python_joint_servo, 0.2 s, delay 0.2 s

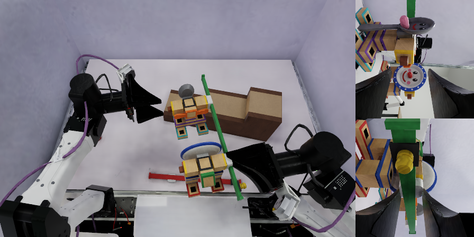R joints 37 26 39 -14 -65 -91, 63 -84 345, -20 98 -1, -2 0 100, 30. L joints -9 62 48 13 71 -90, 217 100 348, 18 -98 0, 1 0 100, 55. Camera -110 32 836, 51 2 -86, 1 -100 -2
right.servo_j([0.646, 0.445, 0.684, -0.236, -1.137, -1.585])
right.gripper.move(0.030)
left.servo_j([-0.159, 1.080, 0.842, 0.235, 1.241, -1.572])
left.gripper.move(0.055)

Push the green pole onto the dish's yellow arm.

right.gripper.move(0.000)
left.servo_j([-0.224, 1.074, 0.722, 0.484, 1.172, -1.706])
left.gripper.move(0.080)
